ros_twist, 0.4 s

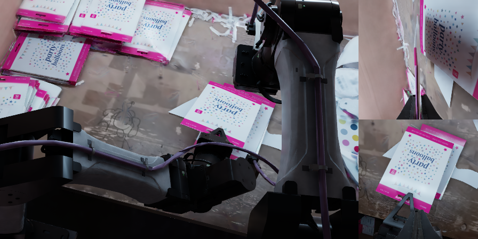R 326 -155 253, 24 19 -95, 19 -97 -14, 0. L 285 -118 109, 90 -6 -42, -42 10 -90, 5. Camera -78 -127 833, 46 12 -88, 25 -97 0

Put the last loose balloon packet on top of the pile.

right_twist: {linear: {x: -0.010, y: -0.024, z: 0.009}, angular: {x: 0.01, y: -0.03, z: -0.07}}
right_gripper: {position: 0.000}
left_twist: {linear: {x: 0.012, y: -0.028, z: -0.020}, angular: {x: -0.01, y: -0.02, z: -0.01}}
left_gripper: {position: 0.000}
